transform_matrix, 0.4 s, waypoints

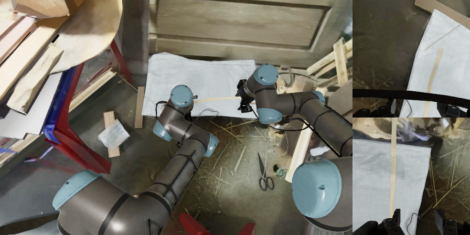R 724 -278 209, 15 6 -99, -99 5 -15, 58. L 737 -40 190, 26 -12 -96, 96 13 24, 67. Camera 239 86 1311, 38 -7 -92, -17 -99 0
right matrix: -0.045 -0.987 0.154 0.724 -0.997 0.054 0.059 -0.278 -0.066 -0.151 -0.986 0.209; gripper: 0.058
left matrix: -0.096 0.961 0.259 0.737 0.984 0.131 -0.122 -0.040 -0.151 0.243 -0.958 0.190; gripper: 0.067

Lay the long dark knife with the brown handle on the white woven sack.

right matrix: 0.053 -0.994 0.092 0.656 -0.981 -0.035 0.192 -0.241 -0.187 -0.100 -0.977 0.291; gripper: 0.070
left matrix: -0.285 0.909 0.306 0.664 0.933 0.336 -0.131 -0.020 -0.222 0.248 -0.943 0.276; gripper: 0.088
